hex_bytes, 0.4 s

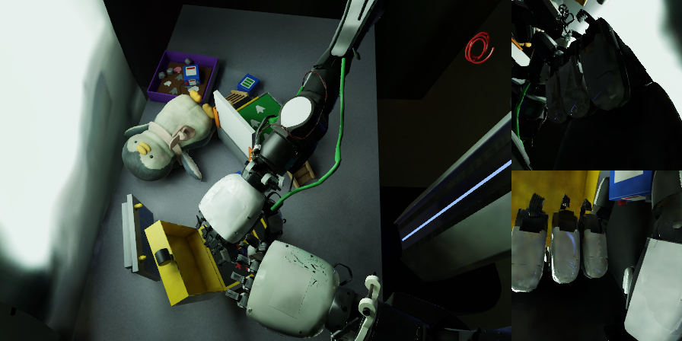R -2 576 139, 36 61 -70, 89 0 45, 39, tips 41 104 70, 45 41 75, 24 75 5, 38 73 -10, 51 70 -25. L 26 489 98, -6 67 74, -93 -31 21, 35, tips 34 -99 76, 37 -39 78, 22 -73 12, 37 -72 -1, 51 -71 -14. Camera 678, 0 89 46, 100 0 0

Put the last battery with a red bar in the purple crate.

82179273C7D78616E7FFF800800800800800800800800800800800800800800800800800800800800800940800800800800800800800800800800800800800800800
